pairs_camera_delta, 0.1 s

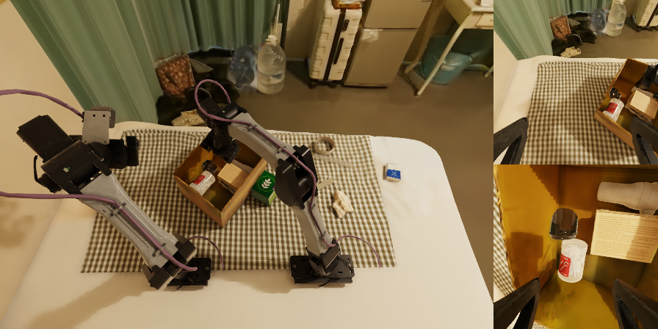R -99 -34 919, -21 39 90, 85 52 -3, 65. L -317 -52 638, -3 -34 94, 100 2 4, 90. Camera 935, -2 -56 -83

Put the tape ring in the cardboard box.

R: position x=+45 y=-18 z=-17 rotation rx=-0.1 ry=-2.2 rz=-3.3 grip=-1 | L: position x=+0 y=+0 z=+0 rotation rx=+0.0 ry=+0.0 rz=+0.1
